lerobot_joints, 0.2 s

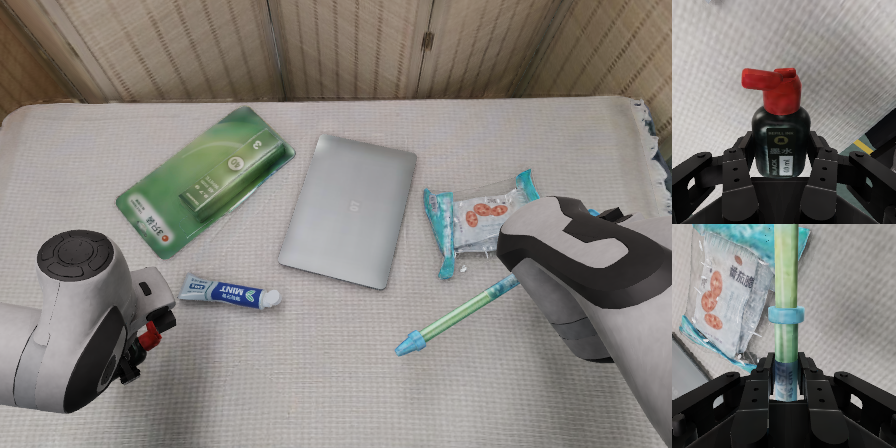R joints -25 -10 16 -161 46 159 -39, 399 -319 126, 25 17 -95, -81 -50 -31, 19. L joints 23 -23 -19 -173 14 142 3, 258 328 108, -17 26 -95, -81 -59 -1, 45. Camera 152 -39 863, 41 4 -91, 2 -100 -3
{"right_j1.pos": -24.7, "right_j2.pos": -9.5, "right_j3.pos": 15.6, "right_j4.pos": -161.4, "right_j5.pos": 46.2, "right_j6.pos": 159.3, "right_j7.pos": -38.7, "right_grip.pos": 22, "left_j1.pos": 23.3, "left_j2.pos": -22.9, "left_j3.pos": -19.1, "left_j4.pos": -172.9, "left_j5.pos": 14.2, "left_j6.pos": 141.9, "left_j7.pos": 3.3, "left_grip.pos": 53}

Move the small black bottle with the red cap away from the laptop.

{"right_j1.pos": -26.6, "right_j2.pos": -12.7, "right_j3.pos": 11.2, "right_j4.pos": -164.2, "right_j5.pos": 46.9, "right_j6.pos": 157.6, "right_j7.pos": -46.2, "right_grip.pos": 0, "left_j1.pos": 27.7, "left_j2.pos": -19.7, "left_j3.pos": -19.3, "left_j4.pos": -171.8, "left_j5.pos": 17.2, "left_j6.pos": 141.3, "left_j7.pos": -0.2, "left_grip.pos": 6}
